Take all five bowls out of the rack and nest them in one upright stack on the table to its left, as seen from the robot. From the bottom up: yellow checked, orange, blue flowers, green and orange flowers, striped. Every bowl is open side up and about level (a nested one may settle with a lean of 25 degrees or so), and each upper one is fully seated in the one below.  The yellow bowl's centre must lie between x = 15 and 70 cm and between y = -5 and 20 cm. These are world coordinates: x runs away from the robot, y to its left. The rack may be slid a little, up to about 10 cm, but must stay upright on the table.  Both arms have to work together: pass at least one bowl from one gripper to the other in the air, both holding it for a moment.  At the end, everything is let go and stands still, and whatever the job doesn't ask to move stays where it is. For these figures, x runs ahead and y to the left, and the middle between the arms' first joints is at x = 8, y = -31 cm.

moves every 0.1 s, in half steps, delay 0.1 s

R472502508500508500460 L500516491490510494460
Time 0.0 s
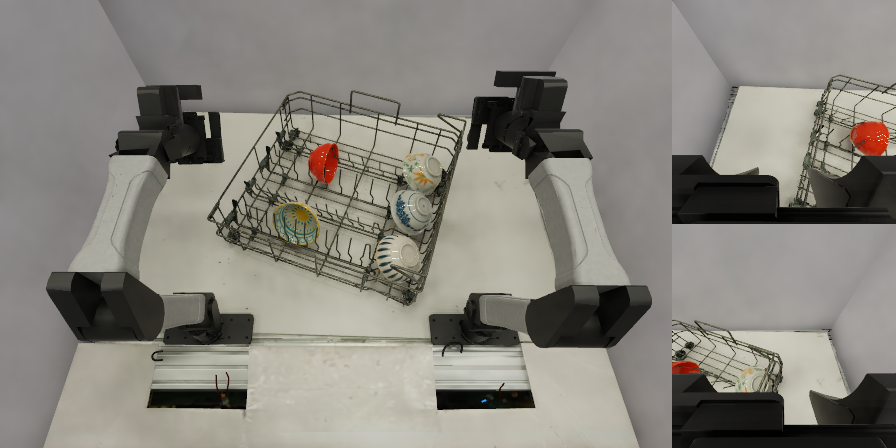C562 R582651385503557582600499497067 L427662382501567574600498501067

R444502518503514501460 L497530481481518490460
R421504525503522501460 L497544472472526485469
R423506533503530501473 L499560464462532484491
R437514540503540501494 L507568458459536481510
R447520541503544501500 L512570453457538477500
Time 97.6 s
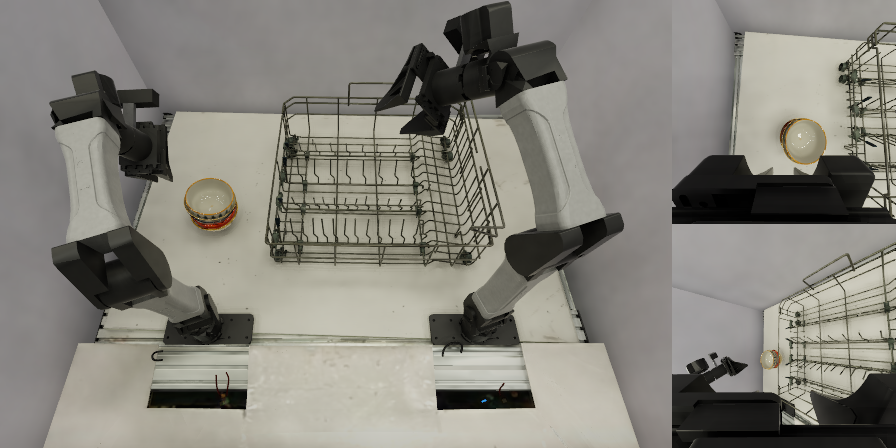C562 R525627374436564542570572497075 L407664364505591541600495501030

L501502481493500499500
L500500487
L497500490
L497498495
L496498497
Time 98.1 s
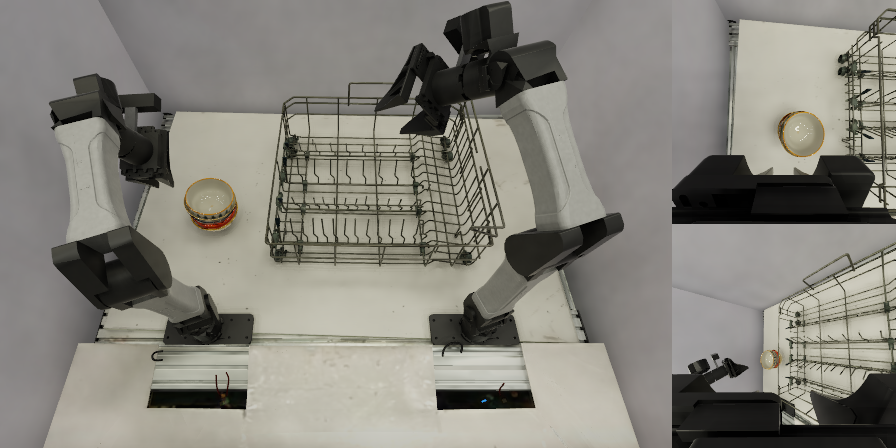C562 R525627374436564542570572497075 L408664362506593537600493501030

hold
hold
L496498502
L496498502
hold
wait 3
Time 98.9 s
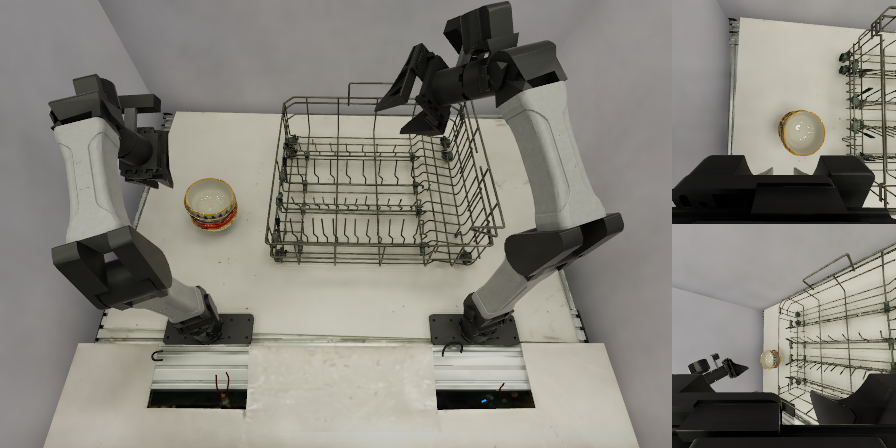C562 R525627374436564542570572497075 L408664362505593537600494501030

hold
hold
hold
hold
hold
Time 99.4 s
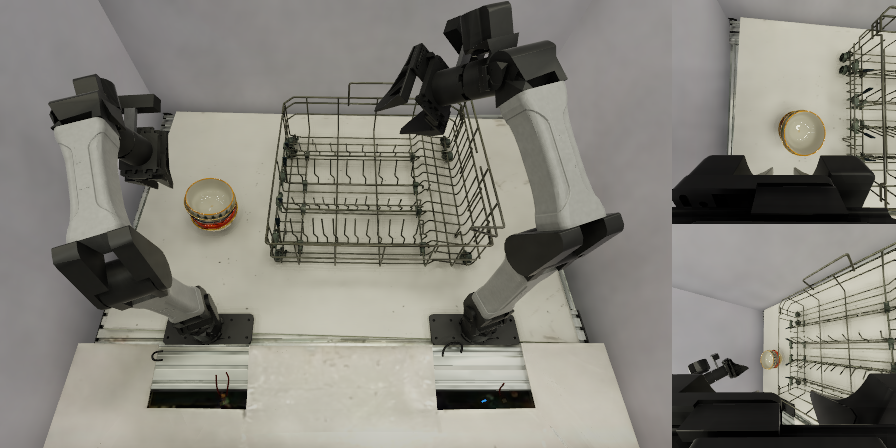C562 R525627374436564542570572497075 L408664362505593537600494501030

hold
hold
hold
hold
hold
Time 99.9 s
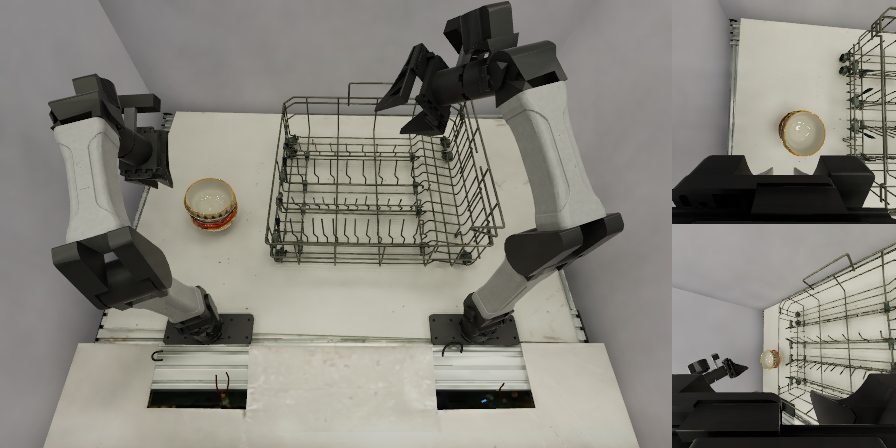C562 R525627374436564542570572497075 L408664362505592538600494501030

done
